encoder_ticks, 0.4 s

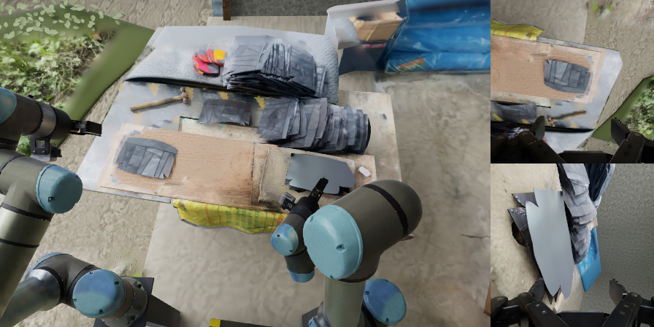R joints 121 -69 152 -220 -146 -232, 370 -272 141, 77 -51 -38, 32 -20 93, 87. L joints 72 -127 111 -103 -81 -16, 371 447 428, 50 1 -87, -2 100 0, 87. Camera -116 5 1067, 53 -1 -85, 2 -100 2
3419,1266,3772,-458,384,-589,87,2868,600,3311,877,1126,1866,87

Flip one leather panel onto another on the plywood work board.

3421,1219,3771,-409,382,-586,88,2868,600,3311,877,1126,1866,87
